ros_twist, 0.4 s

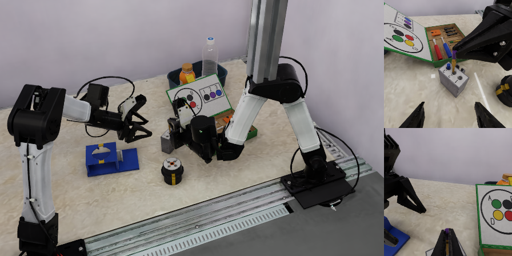R 289 -40 120, 96 27 -7, 27 -96 1, 6. L 315 38 100, -9 -89 -45, -100 9 1, 60. Camera -643 245 909, 72 -27 -64, -36 -93 -1

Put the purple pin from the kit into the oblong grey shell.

right_twist: {linear: {x: -0.001, y: -0.001, z: -0.022}, angular: {x: 0.03, y: -0.01, z: 0.00}}
right_gripper: {position: 0.000}
left_twist: {linear: {x: 0.000, y: 0.000, z: 0.000}, angular: {x: 0.00, y: 0.00, z: 0.00}}
left_gripper: {position: 0.060}
